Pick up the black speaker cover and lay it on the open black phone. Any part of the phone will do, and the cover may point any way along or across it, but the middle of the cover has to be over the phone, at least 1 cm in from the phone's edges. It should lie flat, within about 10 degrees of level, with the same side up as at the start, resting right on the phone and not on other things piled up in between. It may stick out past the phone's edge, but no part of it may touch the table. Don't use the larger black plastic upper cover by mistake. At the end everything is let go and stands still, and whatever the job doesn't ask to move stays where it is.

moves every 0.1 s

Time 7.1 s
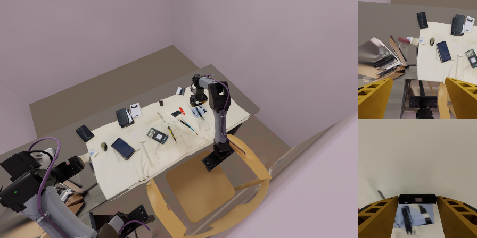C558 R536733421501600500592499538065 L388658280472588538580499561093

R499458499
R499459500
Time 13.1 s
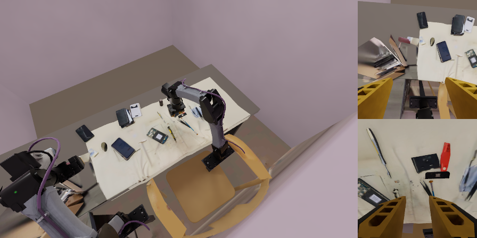C558 R496715387500600500591500542037 L388658280472588538580499561093

R500500500500500500506
hold
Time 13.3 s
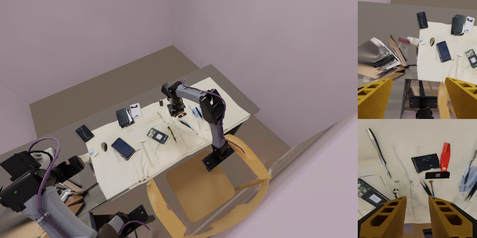C558 R496715387500600500591500542035 L388658280472588538580499561093

R500500500500500500506
hold
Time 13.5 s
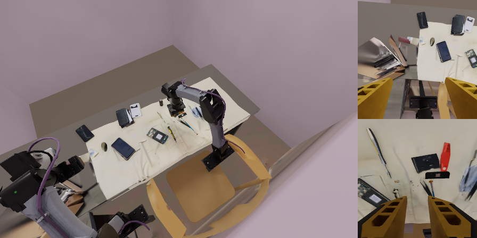C558 R496715387500600500591500542032 L388658280472588538580499561093

R500500500500500500506
hold
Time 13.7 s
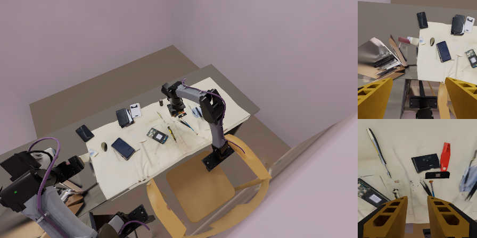C558 R496715387500600500591500542030 L388658280472588538580499561093

R500500500500500500506
hold
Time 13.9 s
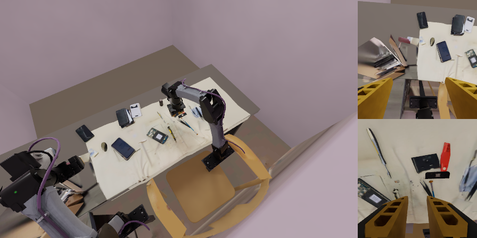C558 R496715387500600500591500542028 L388658280472588538580499561093

R500500500500500500506
hold
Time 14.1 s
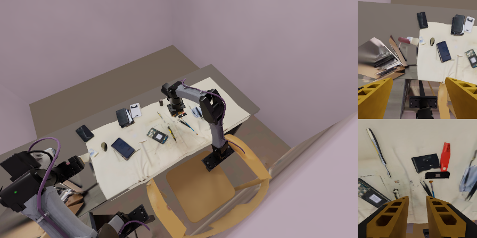C558 R496715387500600500591500542026 L388658280472588538580499561093

R500500500500500500506
hold
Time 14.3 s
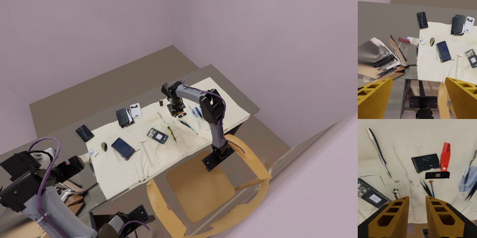C558 R496715387500600500591500542024 L388658280472588538580499561093

R500500500500500500506
hold
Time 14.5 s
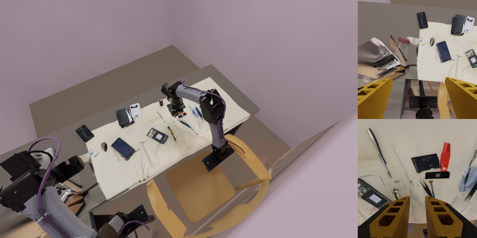C558 R496715387500600500591500542022 L388658280472588538580499561093

R500500500500500500506
hold
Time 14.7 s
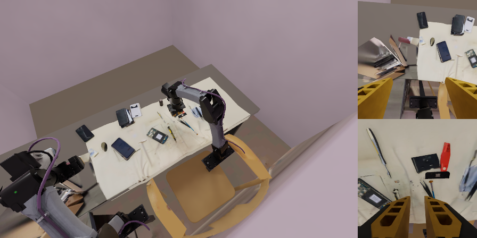C558 R496715387500600500591500542020 L388658280472588538580499561093

R500500500500500500506
hold
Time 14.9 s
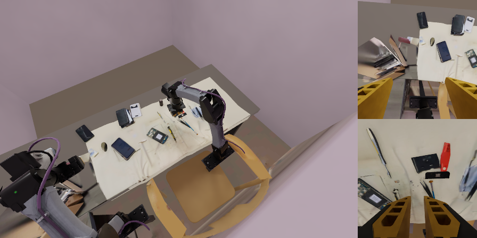C558 R496715387500600500591500542018 L388658280472588538580499561093

R500500500500500500506
hold
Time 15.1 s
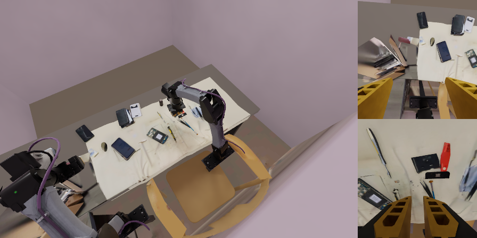C558 R496715387500600500591500542016 L388658280472588538580499561093

R500500500500500500506
hold
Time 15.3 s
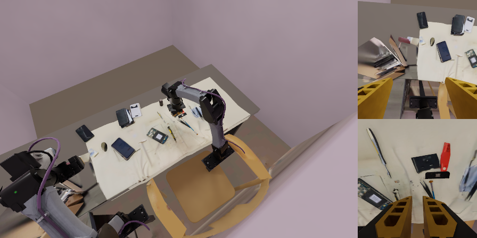C558 R496715387500600500591500542014 L388658280472588538580499561093

R500500500500500500506
hold
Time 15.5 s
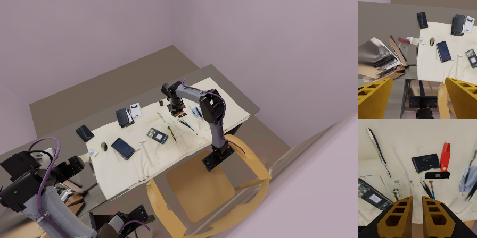C558 R496715387500600500591500542012 L388658280472588538580499561093

R500500500500500500506
hold
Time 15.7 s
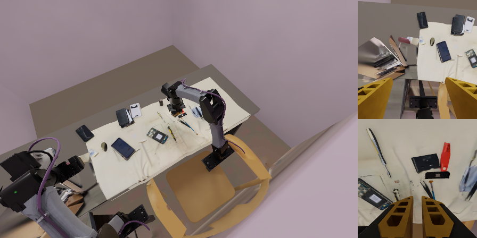C558 R496715387500600500591500542010 L388658280472588538580499561093

R500500500500500500506
hold
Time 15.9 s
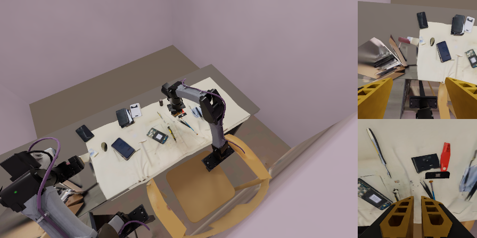C558 R496715387500600500591500542008 L388658280472588538580499561093

R500500500500500500506
hold
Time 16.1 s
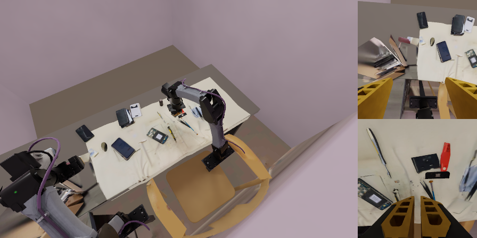C558 R496715387500600500591500542006 L388658280472588538580499561093

R500500500500500500506
hold
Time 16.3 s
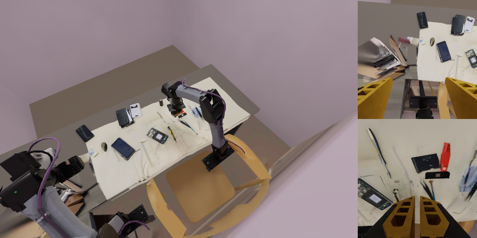C558 R496715387500600500591500542003 L388658280472588538580499561093

R500500500500500500506
hold
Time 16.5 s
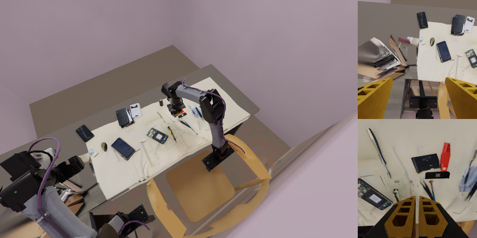C558 R496715387500600500591500542001 L388658280472588538580499561093

R500500500500500500506
hold
